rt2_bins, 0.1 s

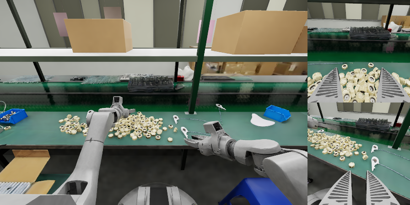R 248 -166 108, 77 35 -54, 43 -90 3, 41. L 516 224 125, 90 -2 -43, -1 -100 2, 119. Base. Camera -242 26 576, 89 0 -46, 0 -100 0

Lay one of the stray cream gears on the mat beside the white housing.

0 128 128 128 128 128 128 167 128 128 128 128 128 128 2 132 128 128
